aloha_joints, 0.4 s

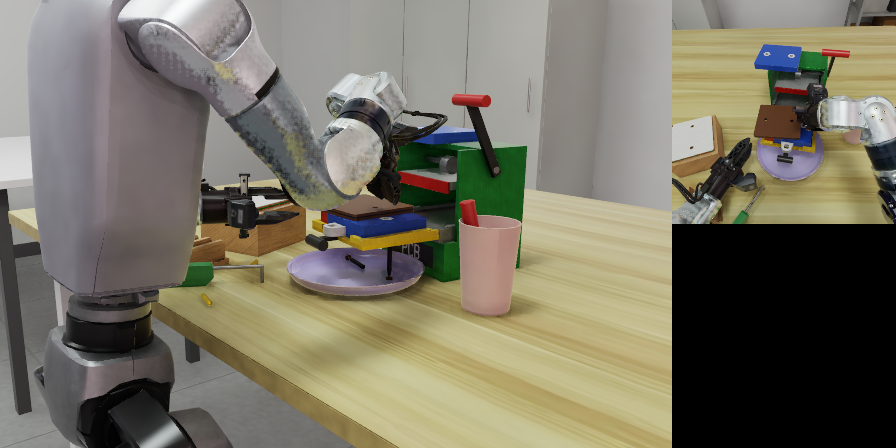R joints -45 -9 11 3 92 66 -69, 354 -16 124, 58 27 -77, -14 96 23, 21. L joints -15 60 -66 -10 33 21 41, 290 123 97, 90 -44 -1, 2 0 100, 22. Camera -265 -676 291, 61 76 -22, 78 -62 0
[-0.261, 1.055, -1.144, -0.166, 0.571, 0.368, 0.707, 0.26, -0.786, -0.161, 0.195, 0.057, 1.605, 1.153, -1.204, 0.25]

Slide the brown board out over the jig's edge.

[-0.262, 1.049, -1.150, -0.166, 0.578, 0.367, 0.707, 0.26, -0.785, -0.160, 0.195, 0.060, 1.603, 1.152, -1.203, 0.23]
